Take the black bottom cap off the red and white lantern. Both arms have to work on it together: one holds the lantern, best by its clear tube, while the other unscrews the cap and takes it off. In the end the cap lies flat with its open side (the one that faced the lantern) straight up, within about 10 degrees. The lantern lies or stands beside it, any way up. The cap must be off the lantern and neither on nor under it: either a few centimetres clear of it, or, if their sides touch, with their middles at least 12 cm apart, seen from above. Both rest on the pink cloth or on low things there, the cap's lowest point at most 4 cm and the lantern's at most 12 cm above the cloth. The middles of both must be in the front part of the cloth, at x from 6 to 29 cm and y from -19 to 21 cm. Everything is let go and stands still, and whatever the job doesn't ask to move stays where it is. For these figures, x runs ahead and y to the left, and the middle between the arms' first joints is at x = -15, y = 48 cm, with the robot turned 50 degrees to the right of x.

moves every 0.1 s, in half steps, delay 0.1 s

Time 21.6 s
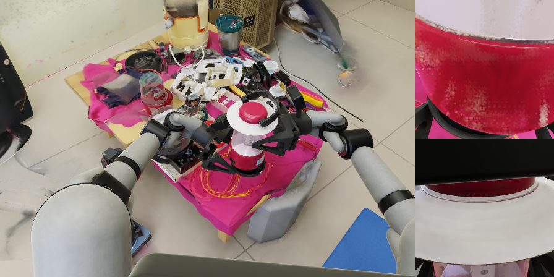C550 R527634372403500478478501597075e595622294 L527667375582535455453497412083e459617318

R510498511 L505490503
R510498511 L505490503
R510498511 L503490503
R510498511 L503490503
R510498511 L502494501
R507498510 L504492502
R505498509 L504494502
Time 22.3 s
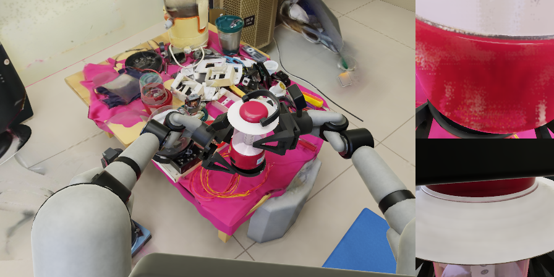C550 R527634372402500478478500598075e595622294 L527666376583535456453498412083e458617317

R507498508 L502494501
R507498508 L502494501
R505500509 L501494503
R505500509 L502494501
R506498507 L502496501
R507500508 L502494501
R507500508 L502494501
R506500507 L502496501
R506498507 L502494501
R505500509 L502496501
R512500517500510500490 L499500502503494499490
R519500526500514500490 L497504503502488501490
R532502541500524500490 L487506500499476502490
R539500553500532500490 L478512501499464502490
R544502558500536500490e517490492 L470516499498462504490
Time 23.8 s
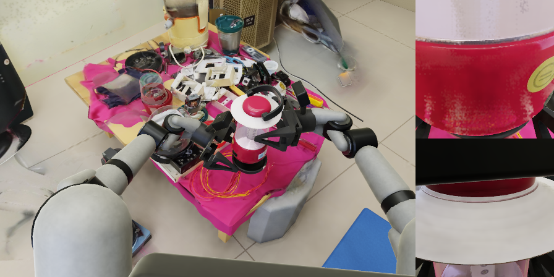C550 R530633378401500489489500599075e596622294 L528666377587536467465500406083e452617314

R545504556497536501490e514490493 L470516499498462504490
R544506553498534499490 L477510498498462504490
R541504554498534499490 L479508497498464504490
R545506556497534501490 L477510498498464504490
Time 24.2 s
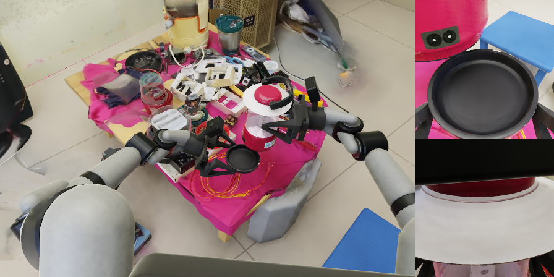C550 R538634388401500512512500599075e598622292 L523668378592539492492499400083e439617307

R544510553497534501490 L477512498498462504490
R541516550500534500490 L478512494499464502490
R540524547498536499490 L481512493499464502490
R537534544498536499490 L480514495497462503490
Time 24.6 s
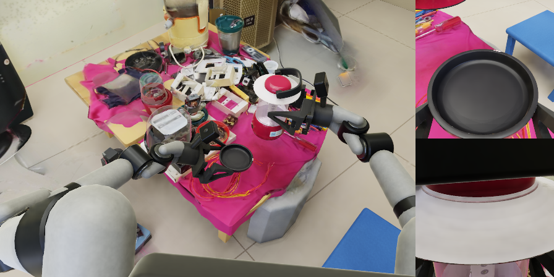C550 R545635398406501534534499594075e598623291 L519670379589541517519500402083e431615300

R534542540500534500490 L483516494497464503490
R525554531501532503490 L483520494497466501490
R519566526499532502490 L485522495497464501490
R510544516499520502490 L493516492497478501490
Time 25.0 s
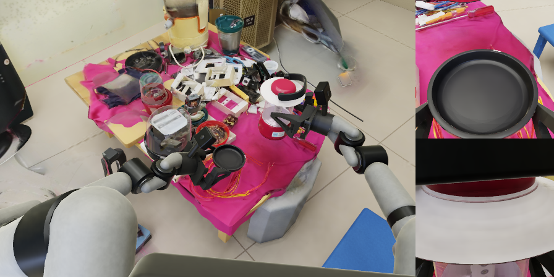C550 R551645405416501555555499584075e596627290 L514673380581543540545500411083e428616296

R507546508499518502490 L498518490497482501490
R507556508502520501490 L492526498499474502490
R502556505501518503490 L495526496498476499490e506532478
R503552503499516502490 L505538489496482498490e515542478
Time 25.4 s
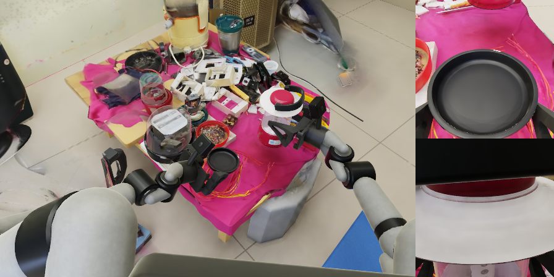C550 R551655406423501564564499577075e592631288 L511678380571546553559501420083e428618293

R507546503499516502490 L510540493499484497490
R506536505500514500490 L508538497501486498490
R504526506502510501490 L501534498500488500490
R504514506502508501490 L502520501501492498490
